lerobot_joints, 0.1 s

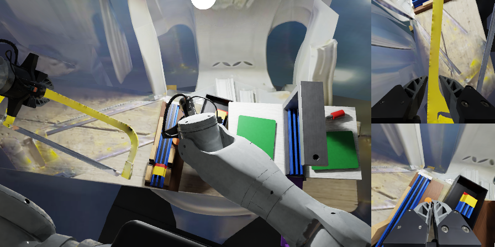R joints -60 -84 12 -71 68 37 -40, 355 117 49, 36 25 -90, 58 -82 0, 0. L joints 108 -5 -64 -85 -1 -12 -33, 284 467 126, 22 -19 -95, -97 -1 -23, 25. Camera 88 22 992, 27 10 -96, 35 -94 0
{"right_j1.pos": -60.0, "right_j2.pos": -83.6, "right_j3.pos": 11.6, "right_j4.pos": -71.3, "right_j5.pos": 68.4, "right_j6.pos": 36.7, "right_j7.pos": -39.7, "right_grip.pos": 0, "left_j1.pos": 107.6, "left_j2.pos": -5.2, "left_j3.pos": -64.4, "left_j4.pos": -85.0, "left_j5.pos": -1.0, "left_j6.pos": -11.9, "left_j7.pos": -33.1, "left_grip.pos": 32}

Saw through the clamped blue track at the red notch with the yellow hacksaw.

{"right_j1.pos": -60.0, "right_j2.pos": -83.6, "right_j3.pos": 11.6, "right_j4.pos": -71.3, "right_j5.pos": 68.4, "right_j6.pos": 36.7, "right_j7.pos": -39.7, "right_grip.pos": 0, "left_j1.pos": 115.4, "left_j2.pos": 9.2, "left_j3.pos": -58.3, "left_j4.pos": -94.7, "left_j5.pos": -9.1, "left_j6.pos": -11.6, "left_j7.pos": -14.0, "left_grip.pos": 0}
